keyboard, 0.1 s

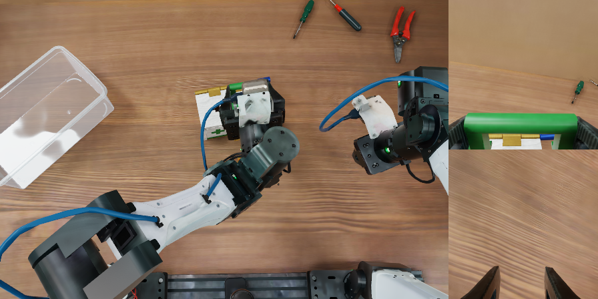R 278 639 196, -8 98 16, 92 1 39, 32. L 47 585 310, -9 15 98, 99 -11 11, 70. Camera 786, 0 95 31, 100 0 0

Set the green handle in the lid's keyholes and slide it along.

L> f5 w2 i1 x7
